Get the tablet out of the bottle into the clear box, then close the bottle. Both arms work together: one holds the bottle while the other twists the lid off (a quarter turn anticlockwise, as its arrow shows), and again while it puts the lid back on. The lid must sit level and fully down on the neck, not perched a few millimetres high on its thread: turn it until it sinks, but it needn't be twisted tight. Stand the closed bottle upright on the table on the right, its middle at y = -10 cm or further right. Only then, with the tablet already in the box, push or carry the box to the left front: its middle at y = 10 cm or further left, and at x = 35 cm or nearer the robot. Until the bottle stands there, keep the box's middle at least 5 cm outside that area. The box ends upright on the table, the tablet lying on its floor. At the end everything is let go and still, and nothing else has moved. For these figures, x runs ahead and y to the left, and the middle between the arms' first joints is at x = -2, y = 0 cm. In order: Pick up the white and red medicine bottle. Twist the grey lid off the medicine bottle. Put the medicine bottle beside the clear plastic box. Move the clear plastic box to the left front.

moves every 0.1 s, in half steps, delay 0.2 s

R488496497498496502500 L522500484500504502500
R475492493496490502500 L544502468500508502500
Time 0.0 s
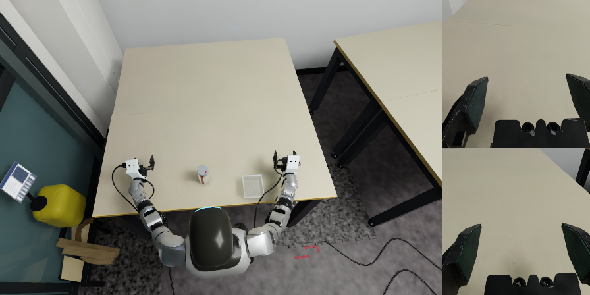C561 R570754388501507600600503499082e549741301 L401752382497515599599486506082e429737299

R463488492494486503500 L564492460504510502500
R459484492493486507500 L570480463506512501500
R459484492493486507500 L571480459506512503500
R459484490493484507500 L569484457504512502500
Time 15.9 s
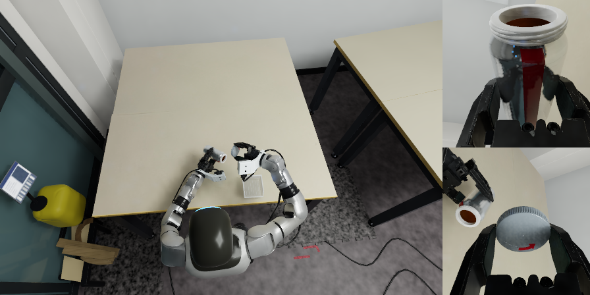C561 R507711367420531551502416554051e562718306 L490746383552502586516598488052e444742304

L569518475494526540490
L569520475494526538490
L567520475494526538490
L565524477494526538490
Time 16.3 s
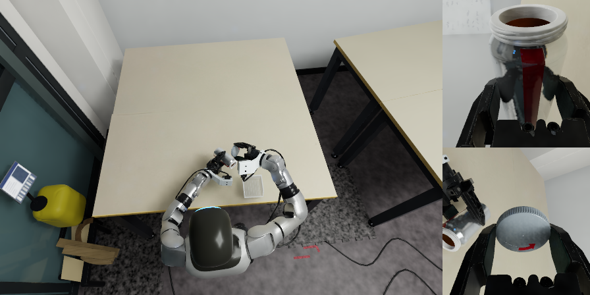C561 R507711367420531551502416555051e562718306 L502748379563517576491598485052e446739308

L563526478494524540490
L561528478494524540490
L559526478494524540490
L548524483500522536490
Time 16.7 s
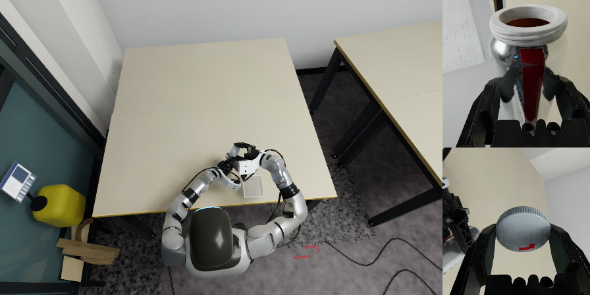C561 R507711367420531551502416555051e562718306 L516750373570533563467594487052e452734312

L537522488506520535490
L525516495517518530490
L516510500523518527490
L512504503530518523490
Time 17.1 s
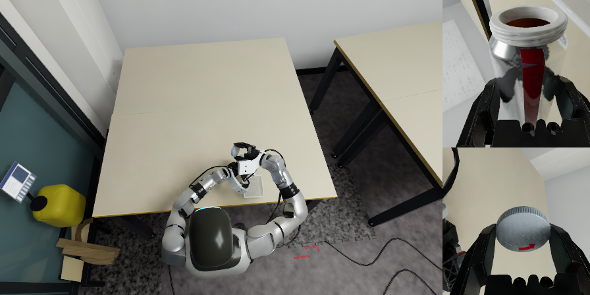C561 R507711367420531551502416555051e562718306 L525752370571545554448585498052e458729315

L510502503532520521490
L512500501534520522490
L512498499534520522490
L512496497534518522490
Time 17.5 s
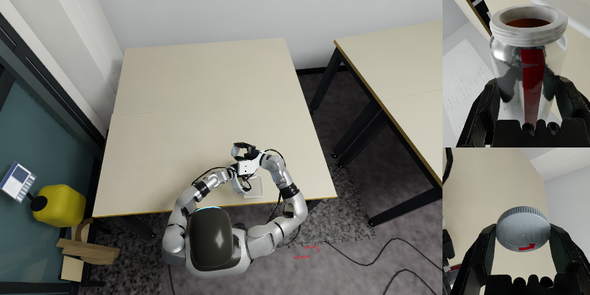C561 R507711367420531551502416555051e562718306 L528753369573544553439576521052e461726316

L513494493534518522490
L515490492536518520490
L517486492536520520490
L517488492536520520490
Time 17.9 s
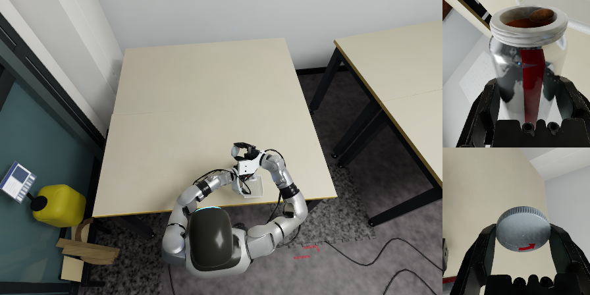C561 R507711367420531551502416555051e562718306 L532752367574542552435562544052e462724317

L513488493534518520490
L508492499523510512490
L506492501519508510490
L504490504521506510490
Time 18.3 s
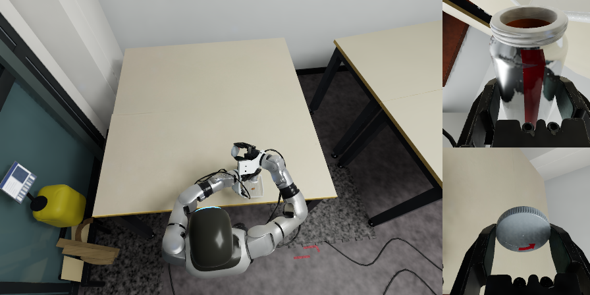C561 R507711367420531551502416555051e562718306 L535751364577541549436545562052e463722317

L506488503523508512490
L504490504517506508490
L503492506517506508490
L504490504519506508490
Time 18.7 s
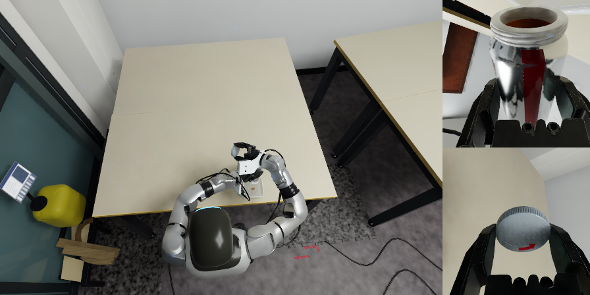C561 R507711367420531551502416555051e562718306 L537750362577541548438534571052e464721318

L501490508515502508490
L497492510508500503490
L492494515
L492494515
